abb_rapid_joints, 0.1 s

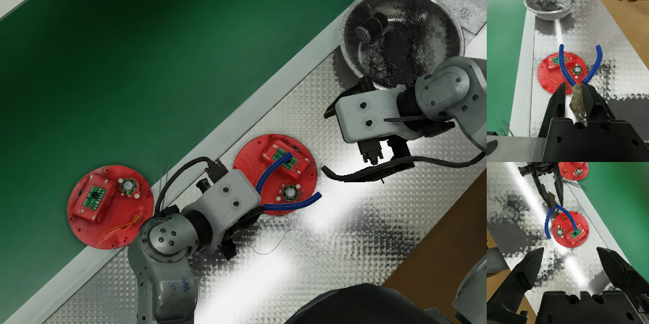R joints 7 -59 -24 -31 14 37 70, 206 -223 124, 35 48 -80, 86 -50 8, 82. L joints -46 9 -34 9 12 30 -66, 240 -101 58, -10 -79 -60, -99 15 -3, 23. Camera 126 24 729, 23 -22 -95, -68 -73 0
T_ROB_R: MoveAbsJ [7.5,-58.7,-24.1,-31.5,14.2,36.7,70.1], vmax, fine, tool0;
T_ROB_R: g_MoveTo 81.8;
T_ROB_L: MoveAbsJ [-45.5,9.3,-34.3,8.8,12.2,30.1,-65.9], vmax, fine, tool0;
T_ROB_L: g_MoveTo 23.0;

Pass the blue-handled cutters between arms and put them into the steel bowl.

T_ROB_R: MoveAbsJ [2.1,-61.0,-15.8,-27.5,11.3,32.1,69.8], vmax, fine, tool0;
T_ROB_L: MoveAbsJ [-48.3,6.2,-35.1,15.7,11.7,25.3,-65.3], vmax, fine, tool0;
T_ROB_L: g_MoveTo 0.0;
